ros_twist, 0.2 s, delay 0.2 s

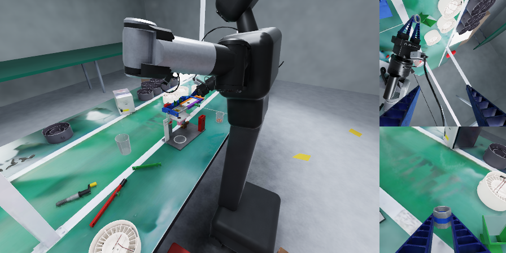R 397 -212 124, 73 41 -54, 58 -79 18, 28. L 355 -43 387, 37 -80 -48, 87 13 47, 77. Camera -163 769 644, 41 -72 -56, -87 -50 0

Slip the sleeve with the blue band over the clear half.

right_twist: {linear: {x: -0.073, y: 0.070, z: 0.015}, angular: {x: 0.25, y: -0.29, z: 0.04}}
right_gripper: {position: 0.000}
left_twist: {linear: {x: -0.045, y: 0.066, z: -0.054}, angular: {x: -0.16, y: -0.24, z: -0.03}}
left_gripper: {position: 0.077}
